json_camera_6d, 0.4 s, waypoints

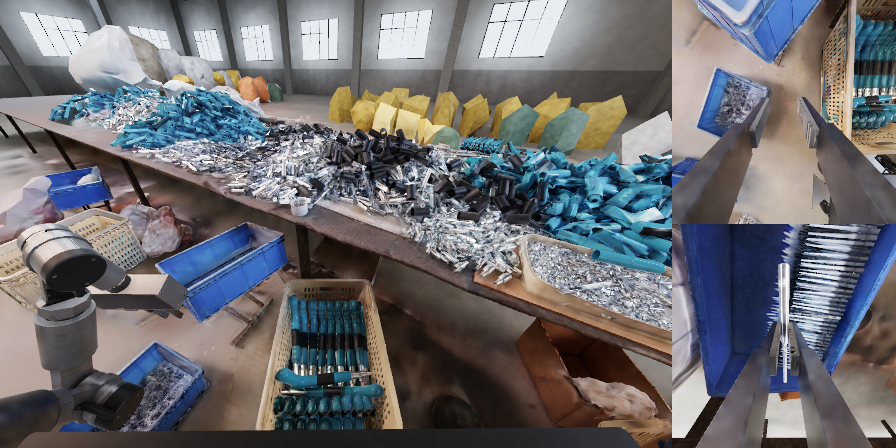R 761 453 223, -2 81 59, -89 -29 36, 8. L -402 221 552, -1 64 77, 100 0 1, 28. Base. Camera 441, 1 -83 -56
{"right": {"position": [0.761, 0.453, 0.223], "rotation": [-0.461, 0.516, -0.722, -0.887, -0.288, 0.360], "gripper": 0.008}, "left": {"position": [-0.402, 0.221, 0.552], "rotation": [-0.002, -0.772, 0.636, 1.000, 0.004, 0.008], "gripper": 0.028}, "base": [0.000, 0.000, 0.000]}

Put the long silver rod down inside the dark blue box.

{"right": {"position": [0.769, 0.572, 0.281], "rotation": [-0.446, 0.505, -0.738, -0.895, -0.267, 0.358], "gripper": 0.000}, "left": {"position": [-0.401, 0.221, 0.552], "rotation": [-0.001, -0.773, 0.635, 1.000, 0.004, 0.007], "gripper": 0.028}, "base": [0.000, 0.000, -0.001]}
